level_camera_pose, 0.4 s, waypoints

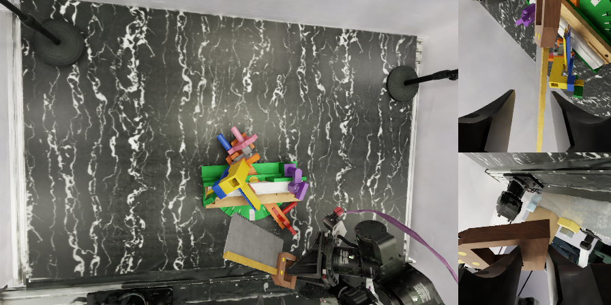R 258 558 -317, -72 68 -13, 57 48 -67, 25. L 159 444 -318, 53 70 48, -69 68 -24, 39. Camera 723, 18 98 -7, 98 -18 0
R564640171428568487557548433025 L540611170553570548431568476039

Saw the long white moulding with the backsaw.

R565639171428568487556547432000 L543619171554568549428568486040
